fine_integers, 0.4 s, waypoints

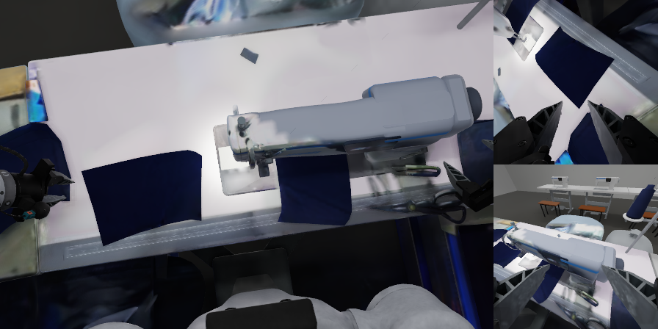R 246 -405 337, 75 30 -60, 35 -94 -2, 82. L 326 380 140, 9 -42 -90, -67 64 -36, 41. Camera 148 3 1108, 18 -3 -98, -14 -99 0
24610,-40500,33747,-26148,-4555,-13094,8180,32567,37953,14003,11158,-27804,6631,4070

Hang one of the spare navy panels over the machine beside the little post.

24610,-40500,33747,-26148,-4555,-13094,8180,31630,37226,12022,4843,-30440,3416,4020
